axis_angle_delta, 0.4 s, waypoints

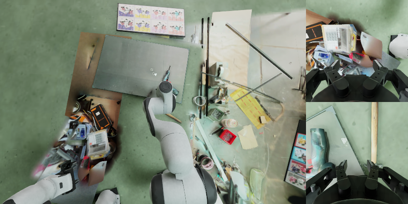R 610 -367 97, 0 1 -100, -62 79 1, 52. L 327 236 311, -2 0 -100, -100 4 2, 85. Camera 468 -257 1044, 14 -4 -99, -30 -95 0

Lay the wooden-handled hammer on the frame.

right position: -3.6 3.3 0.4; rotation: -0.67 0.21 0.72 1.5; gripper: 5.2
